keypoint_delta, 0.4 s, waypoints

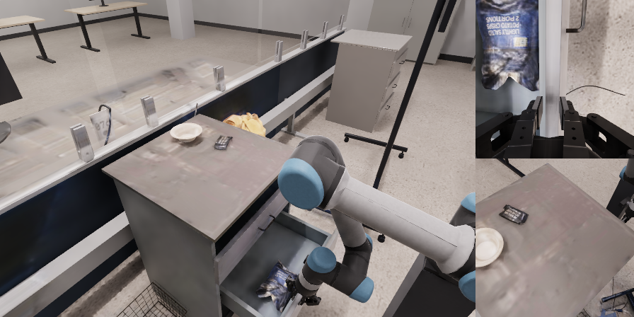R 202 1021 534, -14 99 10, 79 17 -59, 21. Camera 1511, -1 59 81, 100 2 0

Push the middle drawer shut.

R533509477490496505497500500
